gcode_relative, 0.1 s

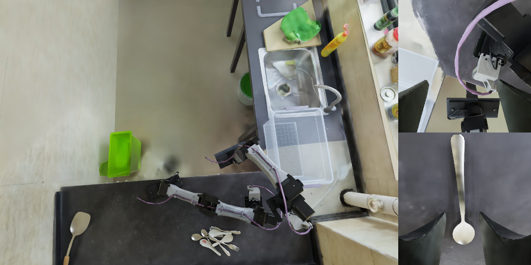R 312 200 20, -20 24 -95, 35 92 16, 42. L 278 280 296, 47 0 -88, 3 -100 1, 87. Camera -5 -1 1348, -16 7 -99, 41 91 0

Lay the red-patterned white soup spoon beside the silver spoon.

T1 G91 G1 X0.2 Y-6.5 Z8.6 A0.0 B-0.2 C-1.8 S60.4
